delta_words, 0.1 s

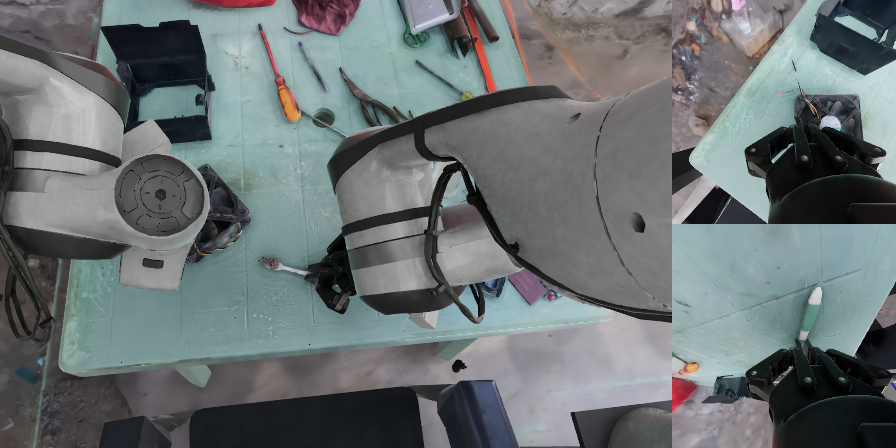R 12 689 238, -55 82 15, -26 0 -97, 12. L -220 659 301, -28 90 33, 76 0 65, 7. Camera 705, 5 90 42, 100 -6 0

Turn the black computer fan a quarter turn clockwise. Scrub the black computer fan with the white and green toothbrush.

R right 2 up 43 near 1 tipnear 4 tipright 2 close 12 L left 5 up 5 away 8 cw 9 close 7
